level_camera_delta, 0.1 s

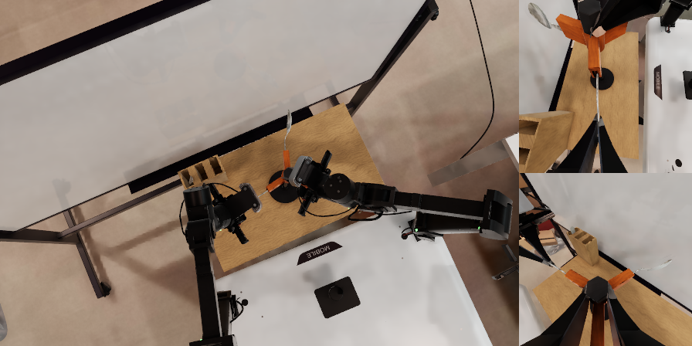R 82 1284 203, -78 51 36, 42 0 91, 26. L -37 1315 127, 53 78 33, 52 1 -85, 3. Camera 1473, 0 99 16, 100 0 0

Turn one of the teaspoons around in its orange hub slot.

R502504500500500498474 L504499507501499502497
